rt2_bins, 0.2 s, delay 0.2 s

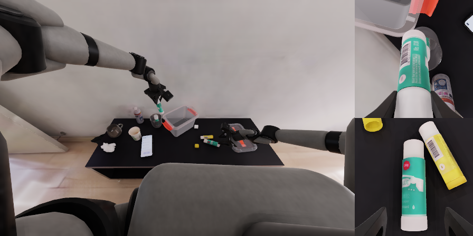R 414 -203 70, 20 61 -77, 95 -31 -1, 48. L 540 195 267, 13 2 -99, -80 59 -10, 27. Base. Camera 61 60 623, 70 2 -72, 4 -100 0

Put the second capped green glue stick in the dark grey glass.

0 128 128 128 128 128 128 117 135 133 123 135 128 137 255 128 128 128
